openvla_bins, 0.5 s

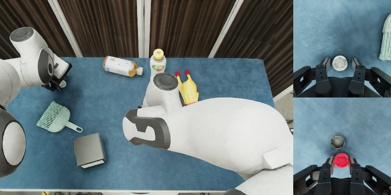R 6 113 868, -14 48 87, 62 72 -30, 28. L -376 -64 949, 0 39 92, -43 83 -35, 47. Camera 873, 0 -38 -92

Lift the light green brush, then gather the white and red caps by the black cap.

128 128 128 128 128 128 14 128 127 129 129 128 128 129
